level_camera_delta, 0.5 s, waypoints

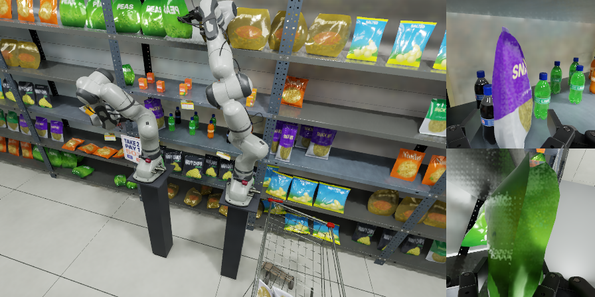R -230 124 1537, -84 21 50, -43 30 -85, 64. L -622 847 1675, 73 14 67, 68 0 -73, 83. Camera 1415, 4 56 83, 100 -6 0

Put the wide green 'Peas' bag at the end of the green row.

R488499523501500500499 L500500500500500500501
